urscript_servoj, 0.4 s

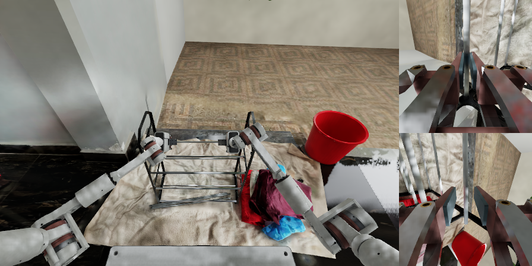R joints 136 -89 -124 -74 1 78 -57, 728 -134 370, 67 -4 -74, 74 1 67, 27. L joints -114 -88 139 -81 9 62 39, 768 148 326, 66 -12 -74, -74 0 -67, 8. Torso joints 106. Base. Camera 113 1 1051, 71 0 -71, 0 -100 0
servoj([2.3797, -1.5586, -2.1631, -1.2886, 0.0226, 1.3645, -0.9969]) # right
rq_move(166) # right
servoj([-1.9839, -1.5348, 2.4259, -1.4083, 0.1520, 1.0805, 0.6783]) # left
rq_move(229) # left
set_torso([0.106])
set_base([0.000, 0.000, 0.0000])

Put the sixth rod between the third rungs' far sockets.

servoj([2.3848, -1.5586, -2.1654, -1.2431, 0.0254, 1.3238, -0.9968]) # right
rq_move(190) # right
rq_move(255) # left
set_base([0.000, 0.000, 0.0001])
